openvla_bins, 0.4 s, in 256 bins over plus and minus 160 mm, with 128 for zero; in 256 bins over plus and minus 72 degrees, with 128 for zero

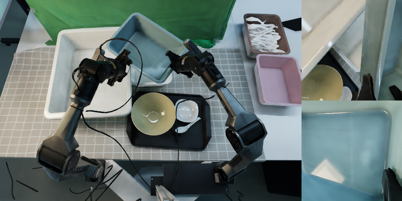R 95 -154 808, -34 -11 93, 72 61 34, 8. L -99 -134 726, 27 -22 94, 50 -80 -34, 44. Camera 943, 1 -38 -93

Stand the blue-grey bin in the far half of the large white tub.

129 128 129 128 128 128 0 128 128 128 128 128 128 112
